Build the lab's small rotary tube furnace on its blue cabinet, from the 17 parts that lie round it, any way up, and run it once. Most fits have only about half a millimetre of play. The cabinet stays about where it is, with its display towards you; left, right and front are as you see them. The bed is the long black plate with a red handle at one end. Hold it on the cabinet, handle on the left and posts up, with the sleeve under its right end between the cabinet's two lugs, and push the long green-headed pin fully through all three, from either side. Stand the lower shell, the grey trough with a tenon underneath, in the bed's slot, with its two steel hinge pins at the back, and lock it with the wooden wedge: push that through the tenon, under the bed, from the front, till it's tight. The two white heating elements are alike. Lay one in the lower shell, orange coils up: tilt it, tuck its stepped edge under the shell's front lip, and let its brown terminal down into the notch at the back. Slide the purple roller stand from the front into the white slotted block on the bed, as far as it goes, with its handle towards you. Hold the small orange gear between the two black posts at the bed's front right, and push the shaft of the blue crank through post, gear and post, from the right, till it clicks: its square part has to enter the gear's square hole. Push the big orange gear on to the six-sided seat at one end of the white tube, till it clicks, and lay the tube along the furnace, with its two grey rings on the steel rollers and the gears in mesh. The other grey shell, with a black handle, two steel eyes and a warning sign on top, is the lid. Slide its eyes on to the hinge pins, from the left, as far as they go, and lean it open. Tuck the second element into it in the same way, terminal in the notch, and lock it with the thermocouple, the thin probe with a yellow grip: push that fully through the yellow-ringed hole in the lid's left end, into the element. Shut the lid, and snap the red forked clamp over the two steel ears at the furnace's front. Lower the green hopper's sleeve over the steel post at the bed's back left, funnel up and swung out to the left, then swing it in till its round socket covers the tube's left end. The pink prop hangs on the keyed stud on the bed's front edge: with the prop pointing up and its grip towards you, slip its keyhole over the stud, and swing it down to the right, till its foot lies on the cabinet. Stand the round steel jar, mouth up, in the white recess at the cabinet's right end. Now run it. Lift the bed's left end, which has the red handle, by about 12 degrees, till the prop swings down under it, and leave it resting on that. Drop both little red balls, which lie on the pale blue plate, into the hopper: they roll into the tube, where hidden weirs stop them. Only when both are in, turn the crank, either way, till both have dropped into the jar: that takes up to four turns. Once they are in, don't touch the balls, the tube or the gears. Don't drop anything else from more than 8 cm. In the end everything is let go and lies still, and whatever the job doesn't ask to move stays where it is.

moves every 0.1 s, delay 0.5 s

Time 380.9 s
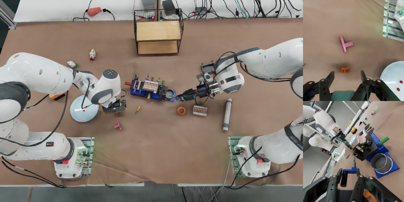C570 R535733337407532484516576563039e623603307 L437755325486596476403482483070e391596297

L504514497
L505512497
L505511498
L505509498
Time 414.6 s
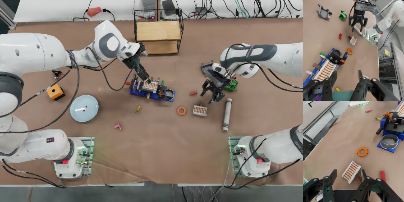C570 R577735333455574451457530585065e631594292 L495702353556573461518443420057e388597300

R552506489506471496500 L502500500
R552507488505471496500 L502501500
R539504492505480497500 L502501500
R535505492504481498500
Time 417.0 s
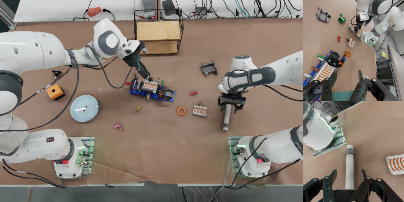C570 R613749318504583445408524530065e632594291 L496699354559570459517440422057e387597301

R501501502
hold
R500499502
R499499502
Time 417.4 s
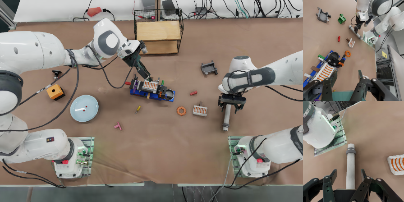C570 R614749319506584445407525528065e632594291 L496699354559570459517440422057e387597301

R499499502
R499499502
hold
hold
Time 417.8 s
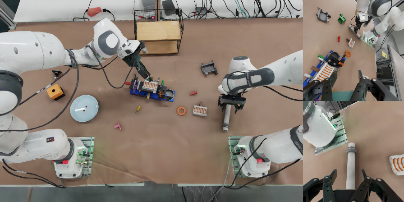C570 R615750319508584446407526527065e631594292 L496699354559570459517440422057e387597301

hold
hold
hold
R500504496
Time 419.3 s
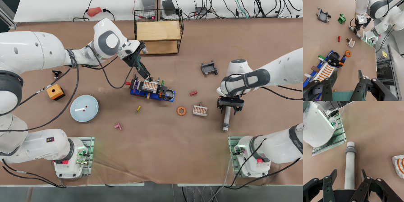C570 R615755317508583445407527527065e630596296 L496699354559570459517440422057e387597301

R499507492
R499506492
R499504493
R499503494
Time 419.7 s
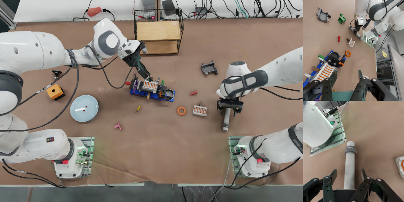C570 R615757315509583445407527527065e629597298 L496699354559570459517440422057e387597301

R499502495
R499502496
R499502496
R499501496
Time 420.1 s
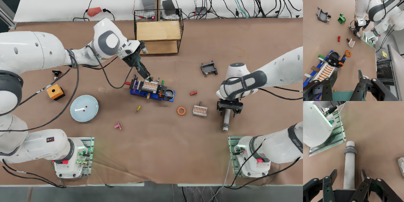C570 R616759314509583445407527526065e629597299 L496699354559570459517440422057e387597301

R498500496
R497499498
R497498499
R498498500
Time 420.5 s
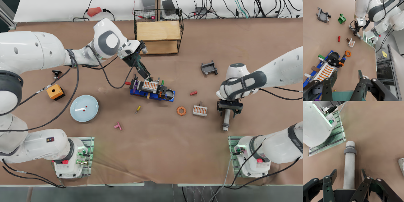C570 R616759314509583445407527526065e629597299 L496699354559570459517440422057e387597301

R499498500
hold
hold
hold
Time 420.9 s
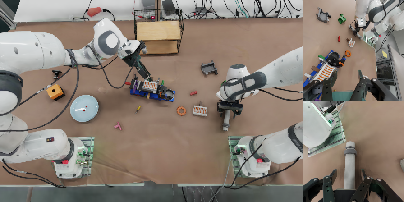C570 R616760313508584446408527527065e629597299 L496699354559570459517440422057e387597301

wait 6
R500498500500499501460
R501499500500499501460
R501499499500499500460
R501500499499500500460
R501500500499500500467
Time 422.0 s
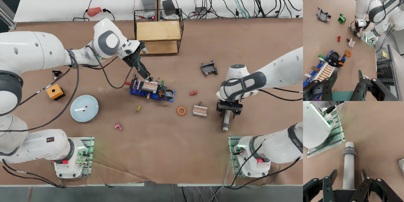C570 R615760313508584446408526528065e629597299 L496699354559570459517440422057e387597301

R500500500499500500472
R500500500500500500472
R500500500500500500472
hold
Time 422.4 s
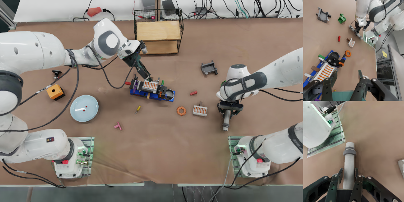C570 R615759313507584446407526527031e629597298 L496699354559570459517440422057e387597301

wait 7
R500490500
R500479500
R500469502502496502490
R499462506506492505490
R498457510510487508490
R497454512512483510490
R495453514514480510490
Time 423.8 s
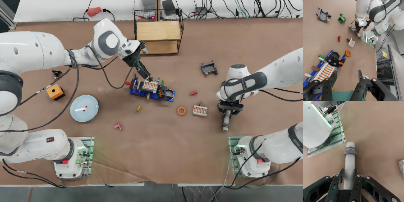C570 R615759313508584446407526527028e629596297 L496699354558570459517440422057e387597301

R493453516515478509490
R491456518516477508490
R491458520516477506490
R490460522516477505490
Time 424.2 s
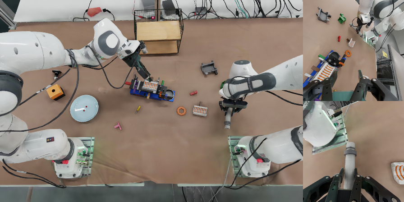C570 R614750316506586450404519521028e633593287 L496699354558570459517440422057e387597301

R489462524516476503490e532505458
R487464525517476502490e534506468
R484466525517476501490
R482467526517477501490
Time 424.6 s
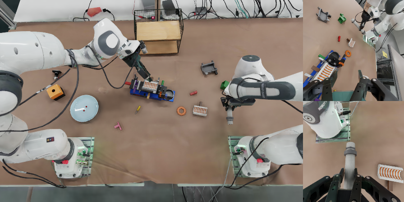C570 R610737321504593464400505502028e639589267 L496699354558570459517440422057e387597301

R480469529518477501490
R478470531518476500490e529506495
R476471531518476500490
R473472531519476499490
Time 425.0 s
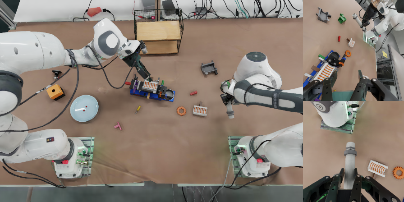C570 R605726327505598479402500479028e647590255 L496699354558570459517440422057e387597301

R472473532520477498490
R471474533520477496490e508500509
R470475532520477495490e505499512
R467476530521478494490
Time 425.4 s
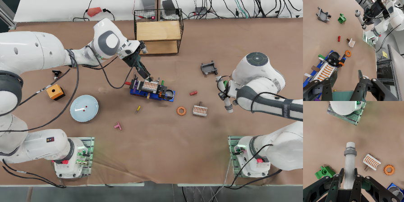C570 R598718333505600496409503458028e654592250 L496699354558570459517440422057e387597301

R465477530521481494490
R464480529522482494490e489495516
R463482529522483493490e483493518
R460485527522484492490
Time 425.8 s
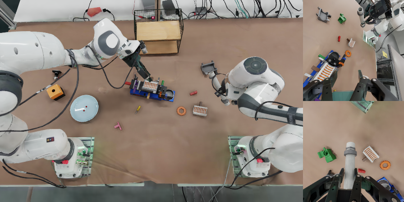C570 R590712340505599514421513440028e659593250 L496699354558570459517440422057e387597301

R457488527521484492490
R455491527521485490490
R453494527521485490490
R453497527521486489490
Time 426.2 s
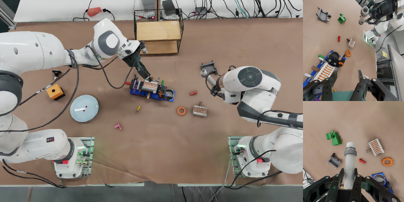C570 R582706346504594534437529428028e660593252 L496699354558570459517440422057e387597301

R452499527521486489490
R452500525521486488490
R452500524521487488490
R451501522521488487490
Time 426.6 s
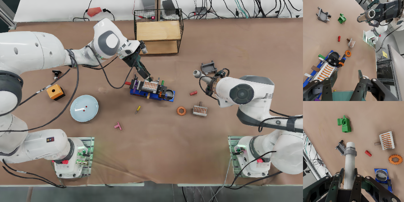C570 R573701350504584554453549427028e657592253 L496699354558570459517440422057e387597301

R449502521521488487490
R447504519521489487490
R445506517521489487490
R443508515520490487490
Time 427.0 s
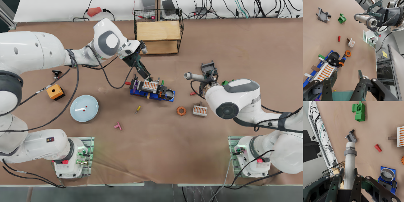C570 R564698354504570571471569434028e648590257 L496699354558570459517440422057e387597301

R441510512520490487490
R440512510520490487490
R439514508520490486490
R438516506519491486490
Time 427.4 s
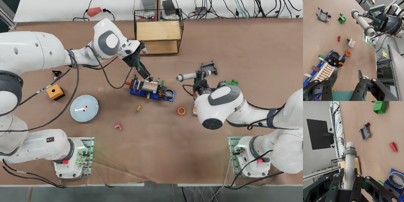C570 R555696358506552585490585449028e637589263 L496699354558570459518440422057e387597301

R439518505518492486490
R449518504513493490490
R452518502511494490490
R456516501510495490490
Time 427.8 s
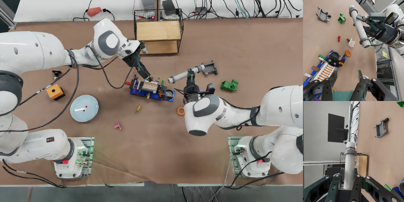C570 R545695361506532595509594468028e624591271 L496699354558570459518440422057e387597301

R458513500510495490490
R462514500508495492490
R465515500507495493490
R468515500506495494490
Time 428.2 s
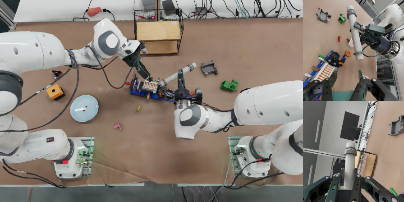C570 R535696362505514599524596485028e610596279 L496699354558570459518440422057e387597301

R469514500506496495490
R470514500505496495490
R471515499505496495490
R471515499506496495490
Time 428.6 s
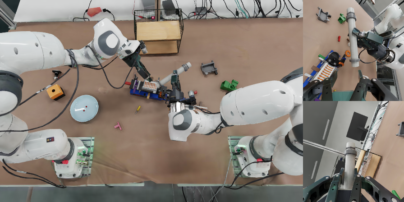C570 R529697362505505600534594494028e601601283 L496699354558570459518440422057e387597301

R474515500505496497490
R476515500503496498490
R478514501501496499490
R480512501501496500490
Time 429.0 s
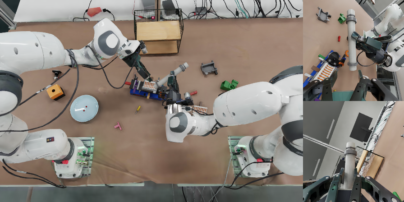C570 R526698361504499600540592499028e597604285 L496699354558570459518440422057e387597301

R480511501501496500490
R481511501501495500490
R484512500501496500490
R489510500
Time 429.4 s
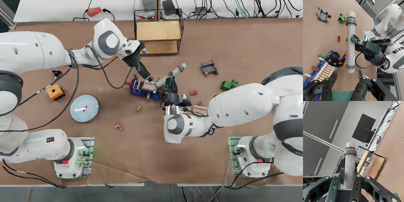C570 R524699361504496600543590502028e594606286 L496699354558570459518440422057e387597301

R495507500
R498502500
hold
R502496500
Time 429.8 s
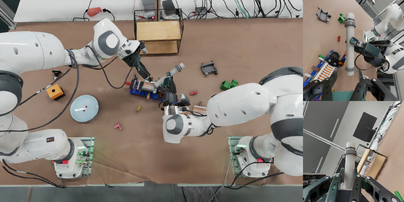C570 R521699361502495600543590504028e592608286 L496699354558570459518440422057e387597301

R502496499
R502497499
R502497499
R502497499
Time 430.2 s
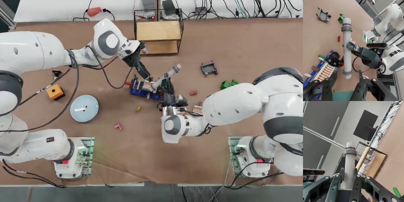C570 R518702361500495600544590504028e590610288 L496699354558570459518440422057e387597301

R502497500
R502497500
R502497500
R502497499
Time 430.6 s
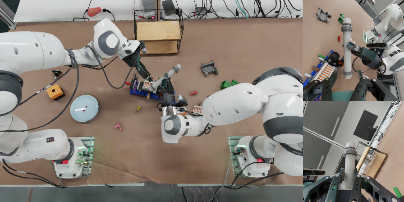C570 R518702361501495600543590505028e590610288 L496699354558570459518440422057e387597301

R502498499
R502499499
R502500499
R502501499
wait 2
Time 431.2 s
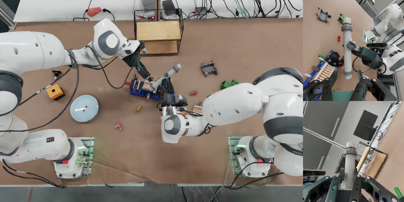C570 R518702362501494600543590505028e590610287 L496699354558570459518440422057e387597301

hold
hold
hold
L503504498
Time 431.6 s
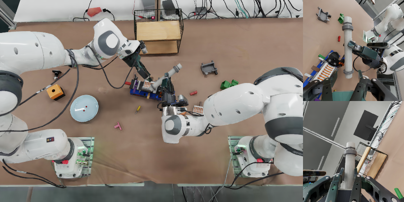C570 R519701361500494600543590505028e590609287 L496699354558570459518440422057e387597301

L506508496
L511514493
L515520492501501500500
L518522492
L520523493
L515518497
L513517498
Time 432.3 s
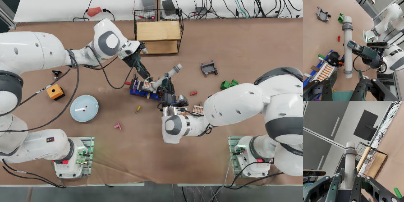C570 R519702361500494600543590505028e591609287 L496700353558570459517440422057e388597301

L512516499
L511514499
L511514499
L510514498
